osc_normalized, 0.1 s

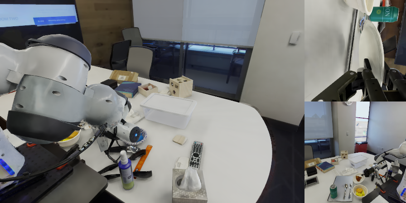R 446 45 92, 19 93 -31, 7 31 95, 21. Camera -45 -646 659, 73 49 -48, 54 -84 -3

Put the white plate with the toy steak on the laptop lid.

[0.060, 0.067, 0.019, 0.000, 0.000, 0.000, 0.53]
